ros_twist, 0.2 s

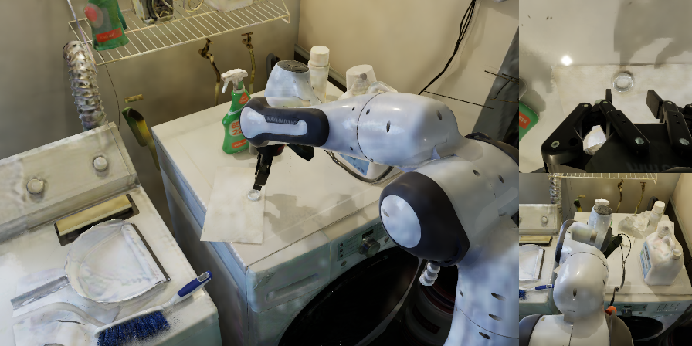R 655 117 154, 8 19 -98, -91 42 1, 51. Camera -90 392 925, 68 -25 -69, -35 -94 0

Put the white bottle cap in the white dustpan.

twist: {linear: {x: 0.006, y: 0.016, z: -0.070}, angular: {x: 0.00, y: 0.00, z: 0.00}}
gripper: {position: 0.052}
